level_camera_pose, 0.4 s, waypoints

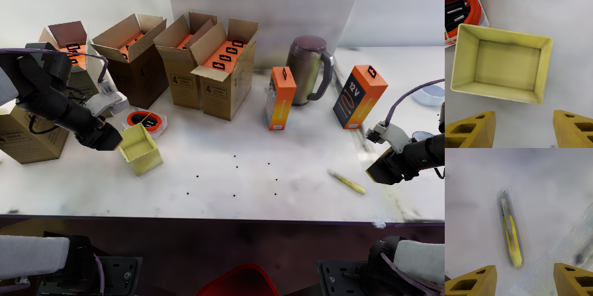R 377 447 290, -23 91 33, 79 -3 61, 44. L -281 386 348, 27 92 29, 72 0 -69, 45. Camera 546, -2 78 62, 100 2 0
R594612323477591533579497561044 L430596337527592529572500431045

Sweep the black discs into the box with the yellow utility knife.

R593621320470591529569499573040 L434602338534591525560500420040
